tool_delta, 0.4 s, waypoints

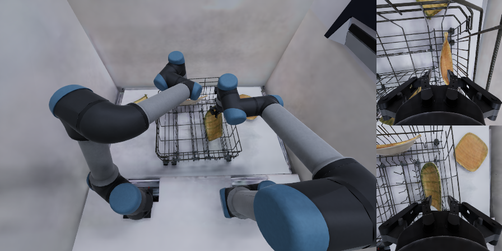R 182 712 506, 11 98 14, 99 -10 -8, 45. L -35 744 689, 8 99 9, 4 -10 99, 45. Camera 934, 0 85 53, 100 1 0

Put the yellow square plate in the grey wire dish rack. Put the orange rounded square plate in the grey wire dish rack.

R557549436512526512501 L587477399447497491499
